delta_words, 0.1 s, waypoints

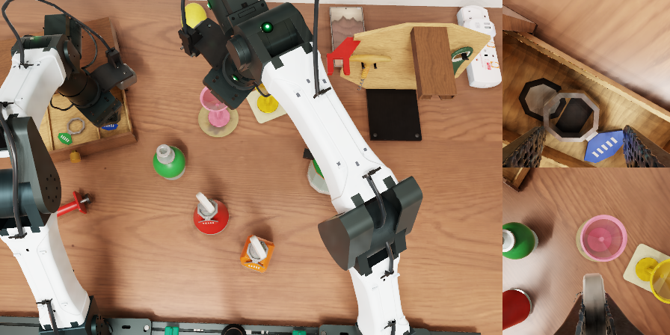R -43 650 369, -31 92 23, 61 1 79, 11. L -303 834 410, 13 99 8, 71 -4 -70, 54. Camera 869, 0 95 32, 100 0 0

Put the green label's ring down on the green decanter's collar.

R up 1 tipaway 0 close 11 L left 10 up 40 away 10 tipaway 3 tipleft 1 close 1
